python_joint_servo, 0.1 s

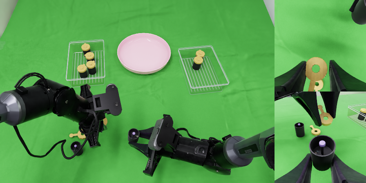R joints 29 114 -33 -46 -59 5, 274 -1 90, 31 88 -35, 95 -30 7, 27. L joints -29 98 -57 -10 32 51, 316 91 102, 28 -27 -92, -94 -28 -20, 32. Camera 9 -25 688, 57 4 -82, 6 -100 0
right.servo_j([0.503, 1.981, -0.576, -0.802, -1.029, 0.085])
right.gripper.move(0.027)
left.servo_j([-0.513, 1.719, -0.993, -0.171, 0.551, 0.882])
left.gripper.move(0.032)

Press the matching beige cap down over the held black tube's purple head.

right.gripper.move(0.013)
left.servo_j([-0.500, 1.737, -1.129, -0.474, 0.817, 1.343])
left.gripper.move(0.018)
